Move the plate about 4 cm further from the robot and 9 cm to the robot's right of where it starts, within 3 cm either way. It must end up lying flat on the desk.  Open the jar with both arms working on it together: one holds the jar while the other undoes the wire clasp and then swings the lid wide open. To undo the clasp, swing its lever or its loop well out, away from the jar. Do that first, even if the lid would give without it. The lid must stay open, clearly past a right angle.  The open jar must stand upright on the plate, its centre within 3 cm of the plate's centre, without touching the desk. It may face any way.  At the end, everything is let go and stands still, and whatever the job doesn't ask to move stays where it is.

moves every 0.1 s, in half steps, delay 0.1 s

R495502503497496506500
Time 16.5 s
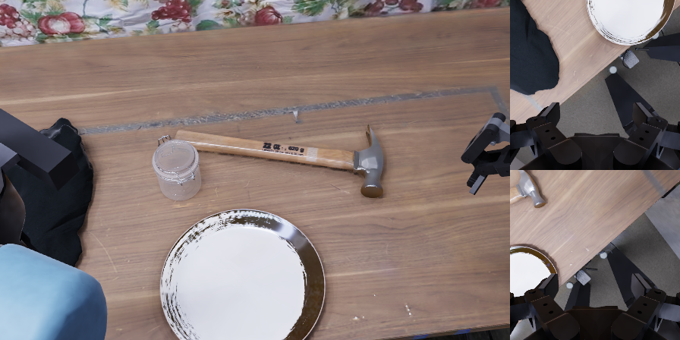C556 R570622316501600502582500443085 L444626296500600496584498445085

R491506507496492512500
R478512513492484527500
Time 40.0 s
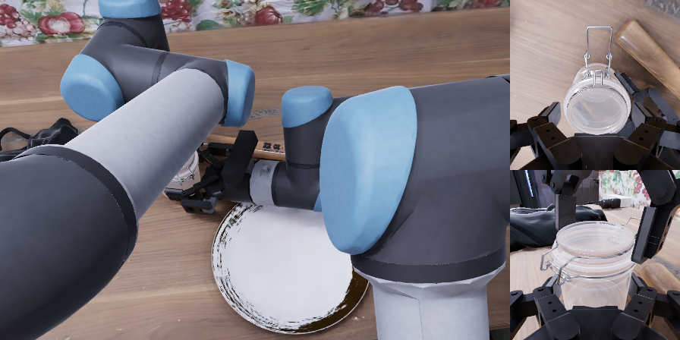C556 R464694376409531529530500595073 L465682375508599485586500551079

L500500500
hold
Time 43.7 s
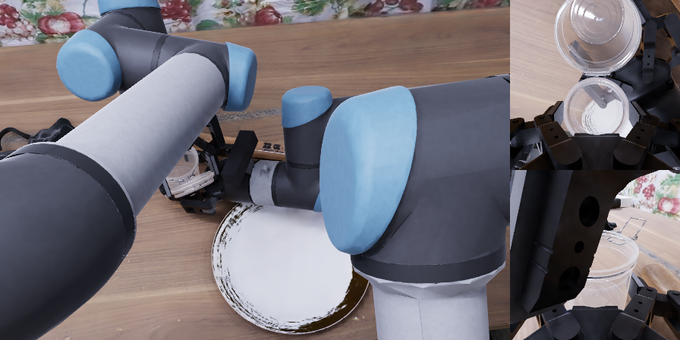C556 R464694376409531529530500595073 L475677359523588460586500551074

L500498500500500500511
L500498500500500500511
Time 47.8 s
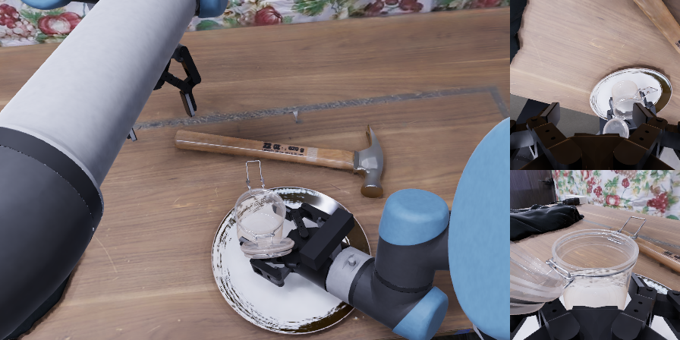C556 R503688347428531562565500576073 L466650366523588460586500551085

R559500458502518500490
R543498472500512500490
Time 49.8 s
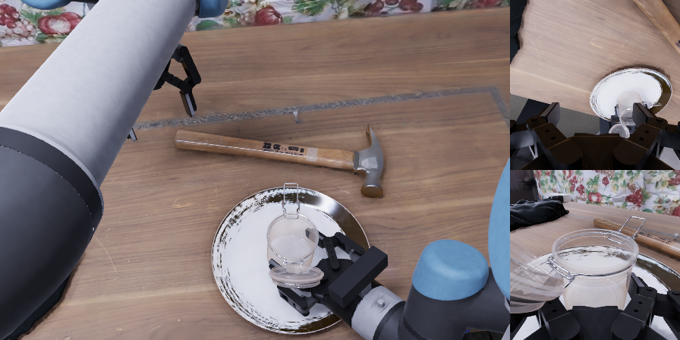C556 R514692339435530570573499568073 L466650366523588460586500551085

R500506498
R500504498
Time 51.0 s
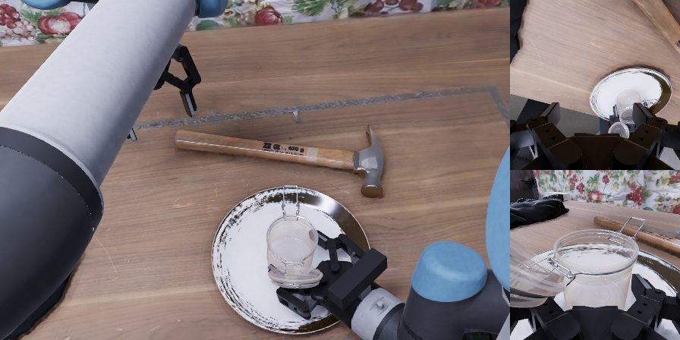C556 R514693339435530570573500568085 L466650366523588460586500551085

R509494491
R517488480
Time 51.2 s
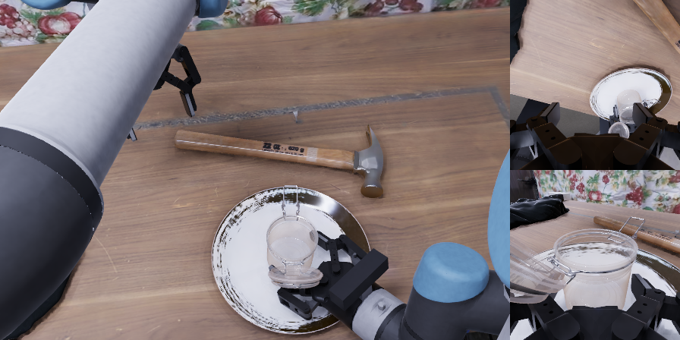C556 R514693338435530570573500568084 L466650366523588460586500551085

R524486475
R534480465498500498500
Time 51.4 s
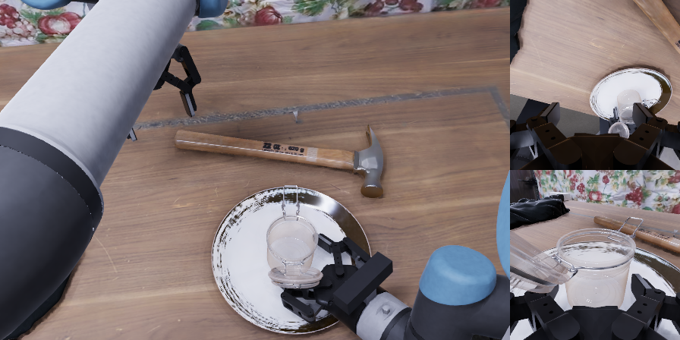C556 R516692336435530570573500568084 L466650366523588460586500551085

R538476459495500495500
R538474461491502493500
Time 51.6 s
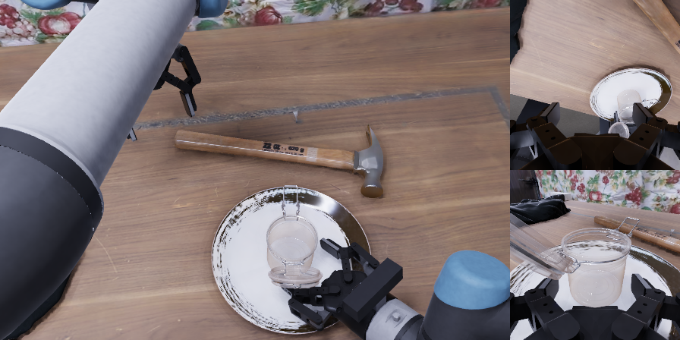C556 R520690332436532570573500568084 L466650366523588460586500551085

R533476467491502491500
R524482477491500491500
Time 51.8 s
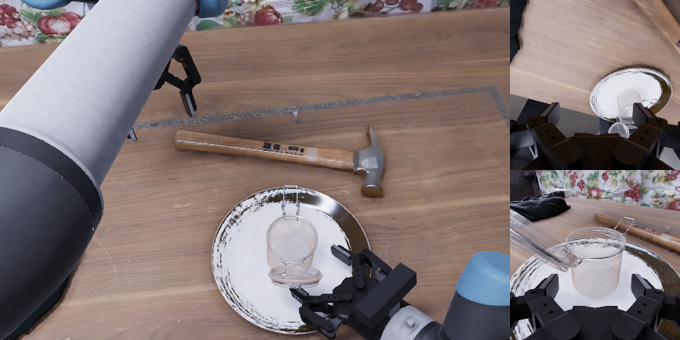C556 R523688329437536569574500567084 L466650366523588460586500551085

R517484484491500493500
R507490495495500495500
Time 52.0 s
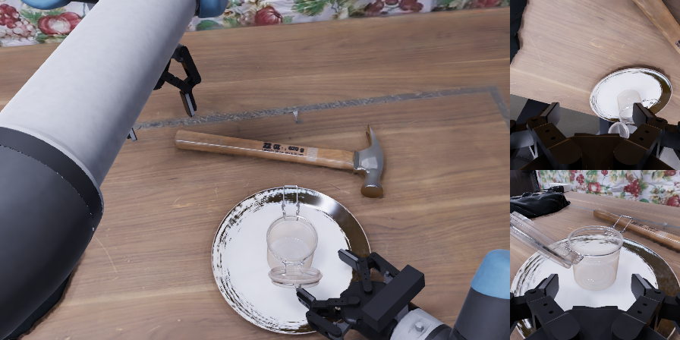C556 R524687327438539568574500567084 L466650366523588460586500551085

R504494501
hold
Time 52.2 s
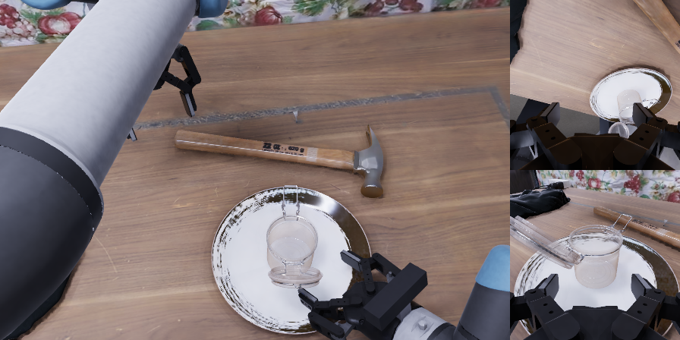C556 R525686326438541567574501567084 L466650366523588460586500551085

hold
hold
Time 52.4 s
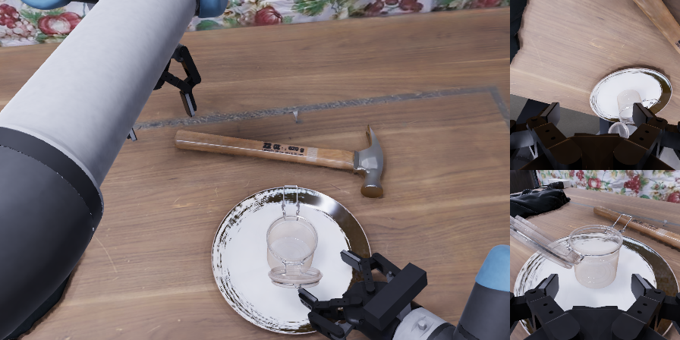C556 R525686327438541567574500567084 L466650366523588460586500551085

hold
hold
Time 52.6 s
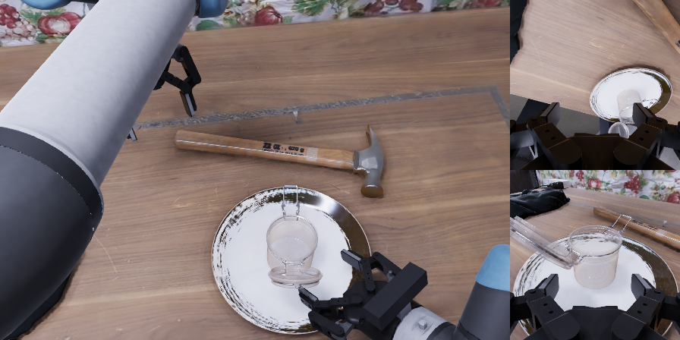C556 R525686327439541567574500567084 L466650366523588460586500551085

hold
hold
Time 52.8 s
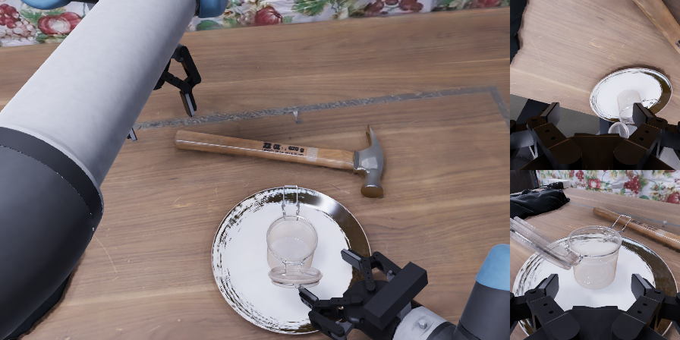C556 R525686327439541567574500567084 L466650366523588460586500551085

hold
hold
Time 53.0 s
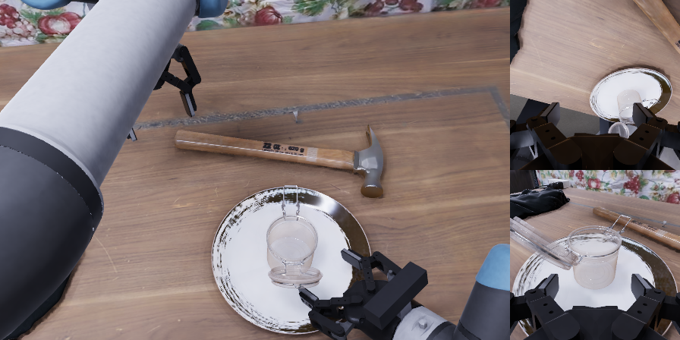C556 R525686327439541567574500567084 L466650366523588460586500551085

hold
hold
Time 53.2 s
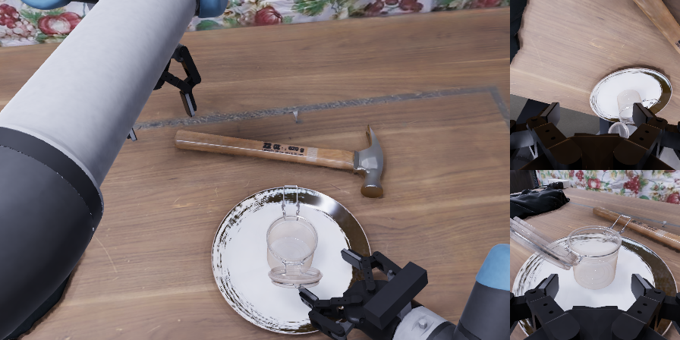C556 R525686327439541567574500567084 L466650366523588460586500551085

hold
hold
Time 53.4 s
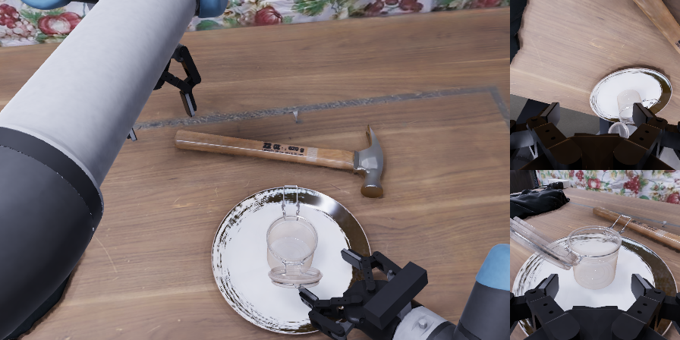C556 R525686327439541567574500567084 L466650366523588460586500551085

done
